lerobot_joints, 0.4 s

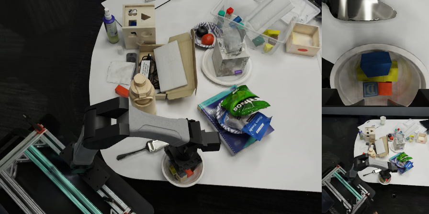R joints -45 114 76 -56 5 -114, 216 -293 66, -10 -1 -99, 93 -36 -9, 41. Camera 20 -348 978, 32 29 -90, 65 -76 -1
{"j1.pos": -45.1, "j2.pos": 113.8, "j3.pos": 76.1, "j4.pos": -55.9, "j5.pos": 4.8, "j6.pos": -113.6, "grip.pos": 55}

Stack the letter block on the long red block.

{"j1.pos": -45.5, "j2.pos": 116.2, "j3.pos": 74.5, "j4.pos": -55.2, "j5.pos": 5.0, "j6.pos": -114.1, "grip.pos": 58}
